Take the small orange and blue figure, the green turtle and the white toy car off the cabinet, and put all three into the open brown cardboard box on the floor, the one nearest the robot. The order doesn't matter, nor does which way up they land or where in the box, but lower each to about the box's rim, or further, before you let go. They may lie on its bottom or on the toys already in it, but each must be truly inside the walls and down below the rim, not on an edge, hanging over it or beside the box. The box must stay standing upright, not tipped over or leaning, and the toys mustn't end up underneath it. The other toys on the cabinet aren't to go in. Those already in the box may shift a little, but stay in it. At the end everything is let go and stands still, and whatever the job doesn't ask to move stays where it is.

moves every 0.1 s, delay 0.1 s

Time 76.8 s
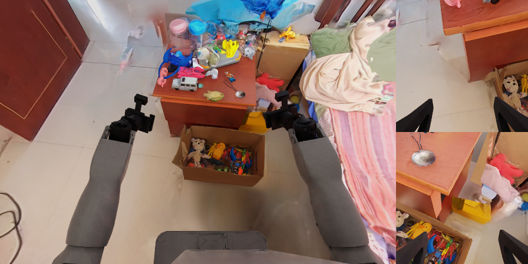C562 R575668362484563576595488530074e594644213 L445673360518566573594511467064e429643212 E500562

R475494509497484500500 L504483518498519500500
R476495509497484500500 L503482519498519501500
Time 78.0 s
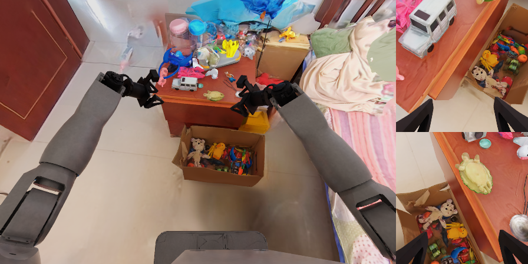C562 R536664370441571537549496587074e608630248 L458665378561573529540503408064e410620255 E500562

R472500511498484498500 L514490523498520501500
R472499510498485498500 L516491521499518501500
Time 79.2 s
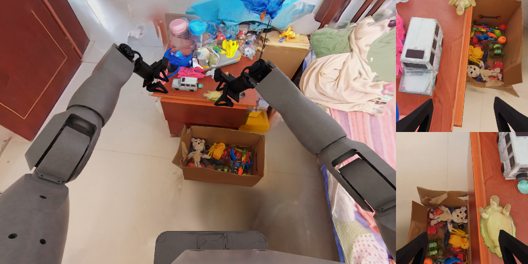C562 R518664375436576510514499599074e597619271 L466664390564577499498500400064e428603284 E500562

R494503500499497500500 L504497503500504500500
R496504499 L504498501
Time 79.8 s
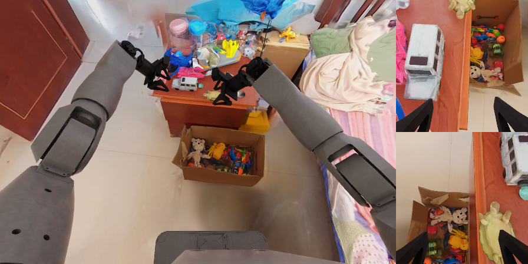C562 R516664376435576507511499599074e595618273 L467663391564577497494500400064e431601287 E500562

R500504498
R500502499
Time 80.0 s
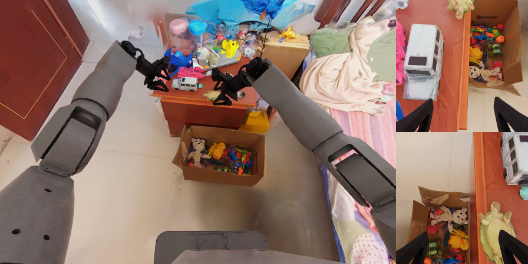C562 R516664376435576507510499599074e595618273 L467663391564577496494500400064e431601287 E500562

hold
hold
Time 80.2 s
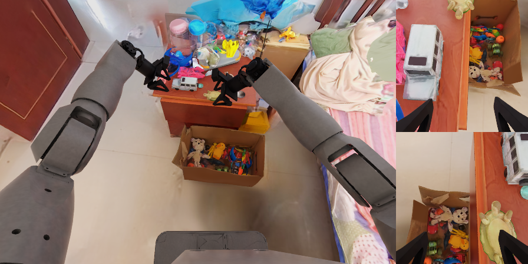C562 R516665376436576507510500599074e595618273 L467663391564577496494500400064e431601287 E500562

hold
B504498498
B508495497
B512493496
B516491495
B517490495
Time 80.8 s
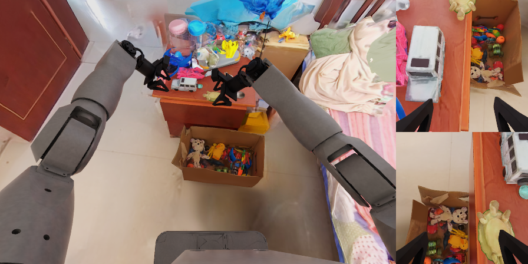C562 R519669381436576507511500599074e598623278 L471668397564577496493500400064e435606293 E500562

B517490494
B517489494
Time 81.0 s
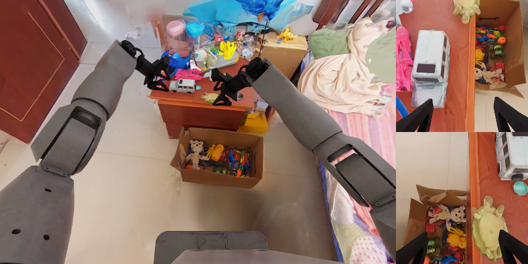C562 R518670380436576507510500599074e598623277 L470668395564577496494500400064e434606291 E500562

B517489495
B517489495
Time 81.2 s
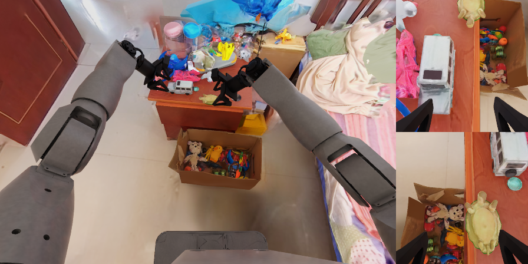C562 R516666386435576507510500600074e595619283 L467665401564577496494500400064e432602297 E500562

B517490495
B517490494
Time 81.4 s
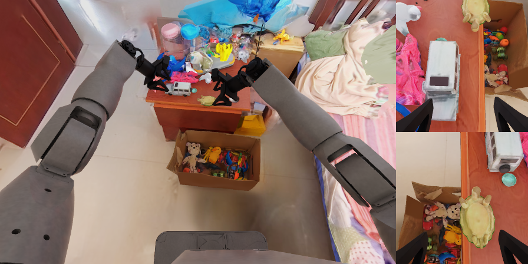C562 R516665382435576506509500600074e596619280 L467664397564577497495500400064e432602292 E500562

B517490494
B513492496
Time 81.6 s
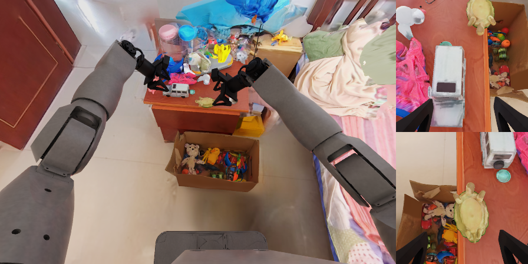C562 R518665374436576508512500599074e596619271 L470664390564577495492500400064e433601287 E500562

B509495498
B505497499
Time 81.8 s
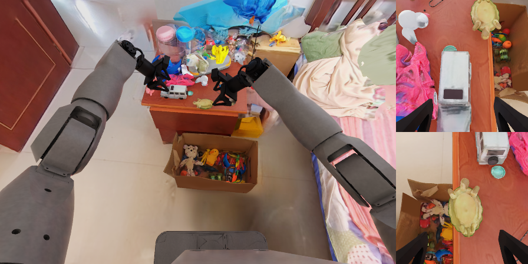C561 R513667384436576507511500599074e591621280 L464666399564577495493500400064e428604295 E500562

hold
hold
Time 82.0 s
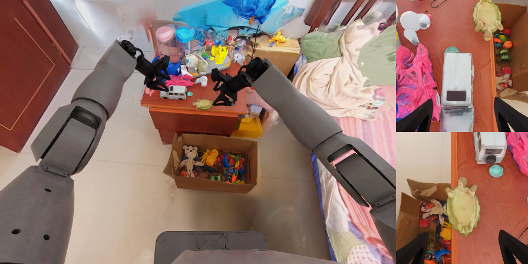C562 R517665378436576508512500599074e595618274 L469663394564577495492500400064e431601291 E500562

hold
R493512501501499500500 L512510501
R486524502 L524519503
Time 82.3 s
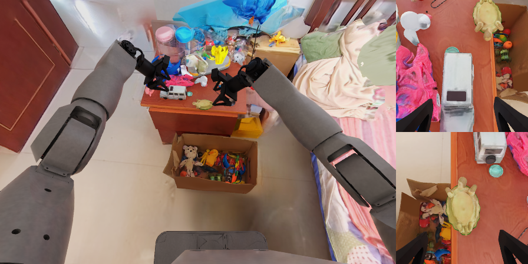C562 R517665379436576508511499599074e594618275 L469664394564577495492500400064e432601291 E500562

R486521500 L523516502
R480519498 L528517499
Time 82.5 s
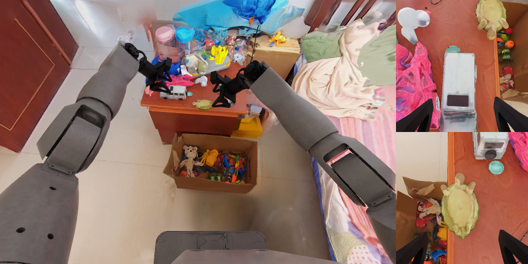C562 R516670379436576508511499599074e592619275 L472668395564577495492500400064e435601292 E500562

R478521501 L526521500499501500500
R484518502 L518518500e523496508
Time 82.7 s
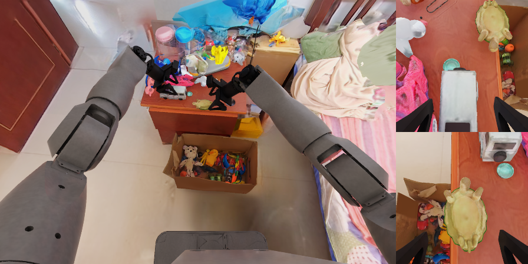C562 R512674379436576507511499599074e589620275 L477671395564576494491500400064e440601293 E500562

R485512500 L514513499
R487509502 L512510500
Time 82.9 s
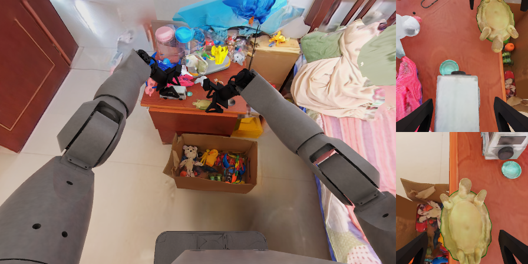C562 R509678378436576507510500599074e585620276 L480675394563577493491499400064e444600295 E500562

R491508503 L509508500
R493505502 L508506500
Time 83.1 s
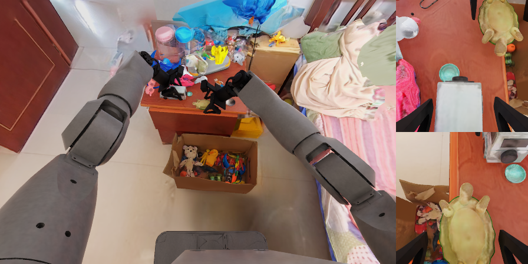C562 R507680379436576507510500599074e583620276 L481676394564577493491499400064e446600295 E500562

R496501502501499500460 L506505499500500500460
R498500502501499500460 L503503499500500500460
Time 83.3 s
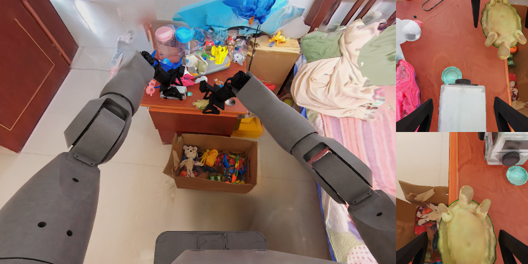C562 R506681379436576507510500599068e582620276 L482676395564577494491499400058e448599296 E500562

R498499501500500500460 L501502498500500500460
R498499501500500500460 L500502498500500500460
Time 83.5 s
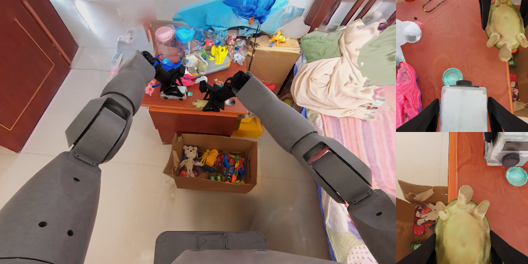C562 R506681379436576507510499600051e582620276 L483676395564577494491500400051e448599296 E500562

R498499501500500500460 L501502499500500500460
R498499501500500500460 L500502500
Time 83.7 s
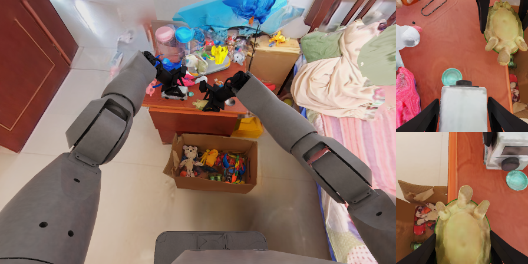C562 R506681379436576507510499600051e582620276 L484676395564576494490500400051e448599296 E500562

R498489500 L500492499
R499479499 L499482498
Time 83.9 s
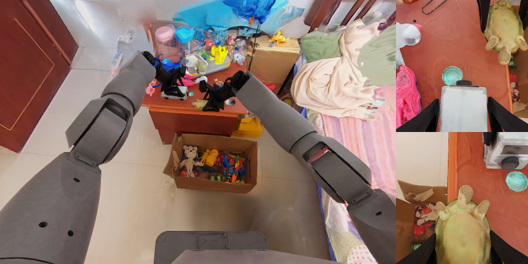C562 R506681379436576507510499599051e582620277 L484676395564577494491500400051e447600295 E500562

R499467490 L498469489
R501461481 L493462481
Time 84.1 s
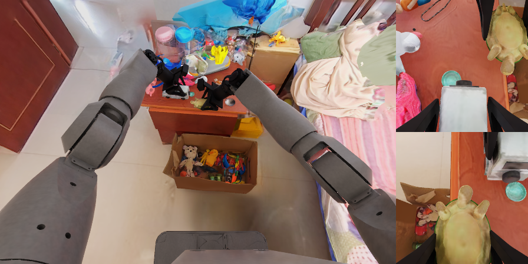C562 R504676378436577507509499600051e583620276 L486673394563577494490500400051e443602293 E500562

R505477485 L491472485e463514479
R507497494 L492487491e481507489
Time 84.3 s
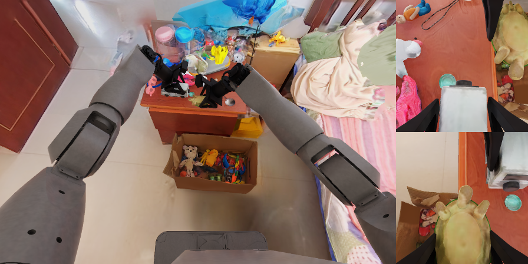C562 R503668375436576507509498600051e587620275 L485666391563577494491500400051e436605289 E500562

R506505499 L497498497
R503503499 L502500499
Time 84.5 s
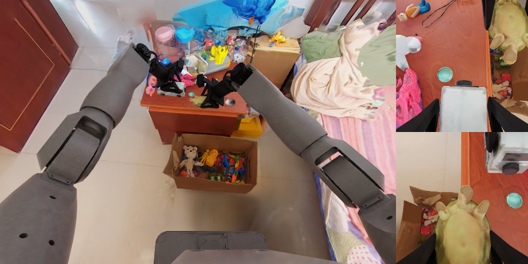C562 R504667374436576507509499600051e588621274 L481665390563578495492500400051e432606287 E500562

R502502499 L504498500
R502501499 L504498500
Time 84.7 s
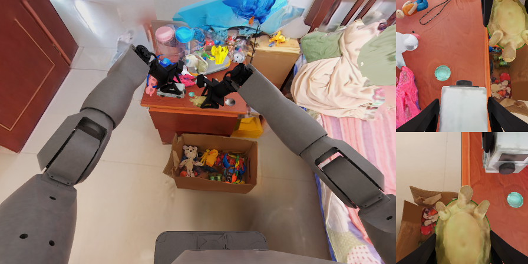C562 R504668374436577507509499600051e588621274 L481666389563578494492500400051e432607287 E500562

R502501499 L503498500
R502501500 L502498500
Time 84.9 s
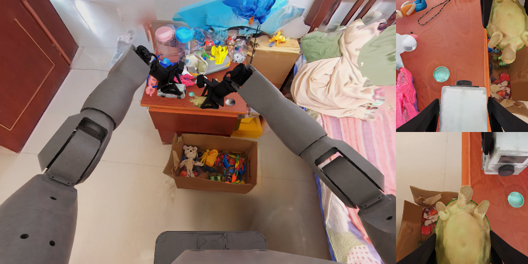C562 R504668374436577506509499600051e588621274 L482666389563578494491499400051e432607287 E500562

hold
hold
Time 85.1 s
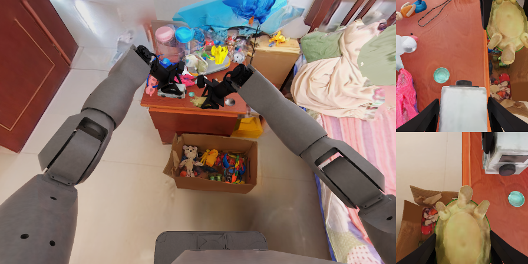C562 R504668374436577506509499600051e588621274 L482666389563577494491500400051e432607287 E500562

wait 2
R505500488 L502499485
R510500475500500502490 L503499470500500498490
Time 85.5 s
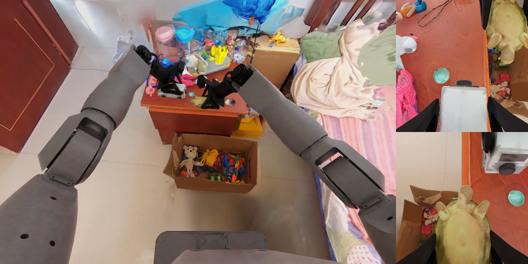C562 R504668373436577507509499600051e589621273 L483665389563577494491500400051e431607286 E500562

R515502466 L503500461500501497490
R513506475500500501490 L492511470
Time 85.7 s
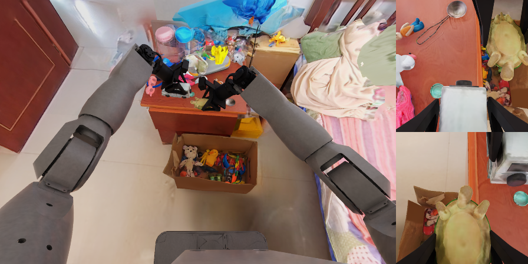C562 R506667368435575507509499600051e593623269 L488661384566575494490502401051e428610282 E500562

R513508477500500501490 L492511471499499500490
R512505475500500503490 L499504468499499499490
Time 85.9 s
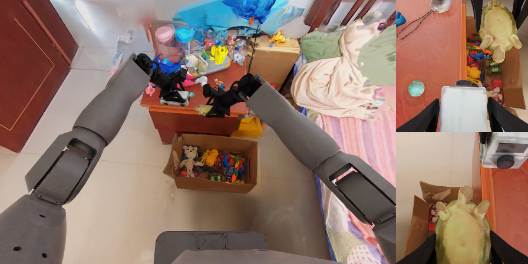C562 R510669363435576506509500600051e598625264 L485665376565575493490499400051e423614276 E500562

R512504469500500504490 L504498463500500497490
R510508477 L500503473
